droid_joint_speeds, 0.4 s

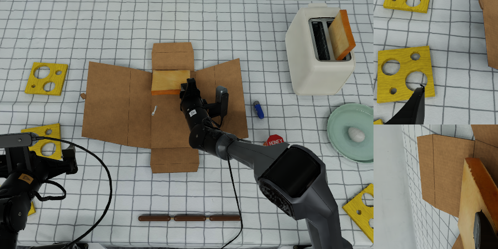R joints 45 123 -70 60 -32 57, 451 17 57, 86 24 -45, -46 -2 -89, 13. L joints 8 39 -33 -3 42 2, 217 315 192, 71 6 -70, 9 -100 1, 100. Camera -2 7 857, 39 1 -92, 1 -100 0

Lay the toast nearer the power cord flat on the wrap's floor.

[0.00, 0.00, 0.00, 0.00, 0.00, 0.00, 1.00, 0.00, 0.00, 0.00, 0.00, 0.00, 0.00, 0.00]
